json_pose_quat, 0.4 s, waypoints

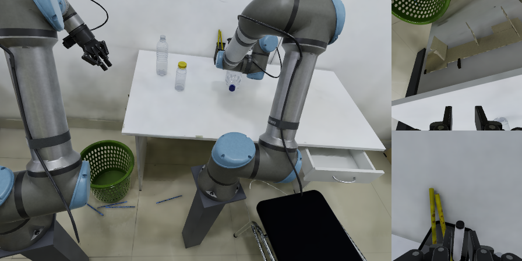R 682 -600 887, 89 2 -45, 2 -100 1, 22. L 589 32 828, -35 -51 -79, 81 -58 2, 29. Camera -332 0 1478, 58 -29 -76, -28 -95 15
{"right": {"position": [0.682, -0.600, 0.887], "rotation": [0.002, -0.853, -0.013, -0.522], "gripper": 0.022}, "left": {"position": [0.589, 0.032, 0.828], "rotation": [0.157, 0.842, 0.428, -0.287], "gripper": 0.029}}

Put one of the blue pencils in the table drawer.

{"left": {"position": [0.629, 0.095, 0.702], "rotation": [0.160, 0.851, 0.418, -0.275], "gripper": 0.028}}
